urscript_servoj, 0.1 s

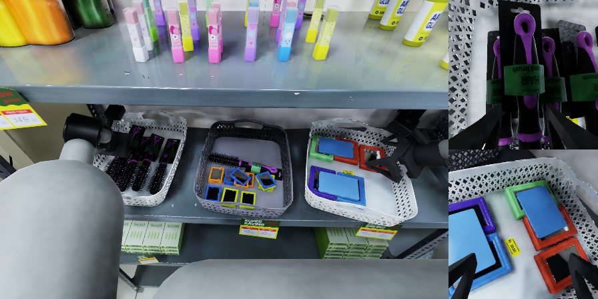R joints 37 58 53 -139 24 36 -54, 457 -338 129, 64 38 -67, 68 -69 26, 86. L joints 0 32 16 -116 2 72 -34, 556 377 52, 58 -4 -81, -13 -99 -5, 41. Torso joints 709. Base. Camera 64 62 547, 70 0 -72, 0 -100 0
servoj([0.6441, 1.0077, 0.9175, -2.4263, 0.4247, 0.6211, -0.9392]) # right
rq_move(10) # right
servoj([0.0037, 0.5511, 0.2752, -2.0234, 0.0429, 1.2605, -0.5903]) # left
rq_move(139) # left
set_torso([0.709])
set_base([0.000, 0.000, 0.0000])

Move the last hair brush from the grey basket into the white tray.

rq_move(7) # right
servoj([0.0036, 0.5511, 0.2752, -2.0222, 0.0423, 1.2591, -0.5890]) # left
rq_move(131) # left
set_base([0.000, 0.000, -0.0004])
